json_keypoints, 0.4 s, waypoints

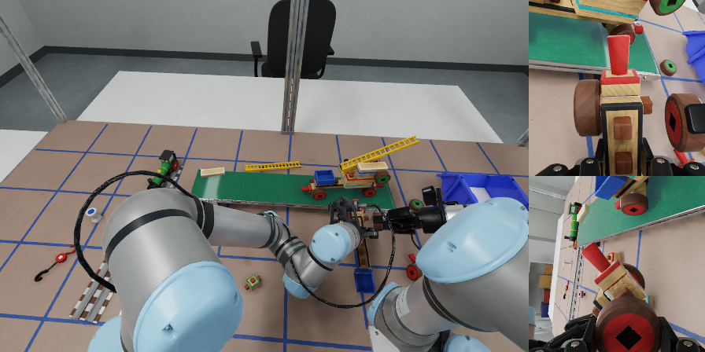R 364 -270 190, 16 87 -47, 10 -49 -87, 52. L 350 -215 162, 55 -48 -68, -21 -87 45, 32. Camera -110 57 897, 67 3 -74, 6 -100 1
{"right": {"points": [343.9, -374.0, 246.3, 359.9, -252.2, 221.5, 367.2, -287.1, 159.1]}, "left": {"points": [284.0, -157.3, 244.3, 344.3, -237.8, 173.9, 355.1, -192.6, 150.6]}}

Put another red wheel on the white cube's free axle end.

{"right": {"points": [353.4, -370.3, 243.9, 371.5, -258.1, 202.4, 374.5, -273.0, 175.0]}, "left": {"points": [283.7, -157.8, 244.1, 347.1, -224.1, 166.0, 351.2, -206.6, 157.1]}}
